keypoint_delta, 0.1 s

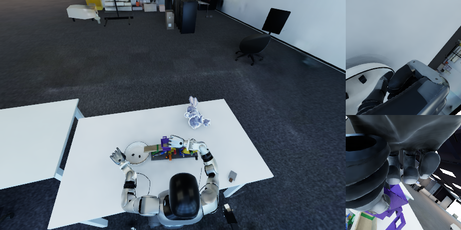R -2 820 482, -37 80 47, 93 35 12, 3, tips 9 -88 130, 7 -103 128, 13 -77 86, 27 -80 86, 39 -82 70. L -353 932 473, -17 63 76, -65 -65 40, 33, tips 7 70 135, 3 116 134, 10 78 86, 25 81 82, 38 84 71. Camera 1011, 1 75 66, 100 -2 0

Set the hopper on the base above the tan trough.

R489527504510503504502499502t500500500m500500500r500500500 L500500500497497502503503498t500500500i500499500m500500500l500500500
